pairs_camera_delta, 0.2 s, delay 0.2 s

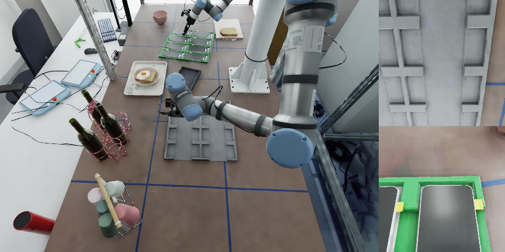R -47 -852 1804, -46 44 77, 20 -79 57, 76. L -45 -95 1077, 3 25 97, -100 -3 4, 88. Camera 995, -1 -58 -82

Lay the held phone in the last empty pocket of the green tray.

R: position x=+0 y=+1 z=+1 rotation rx=+0.1 ry=-0.5 rz=+0.3 grip=+11 | L: position x=+0 y=+0 z=+0
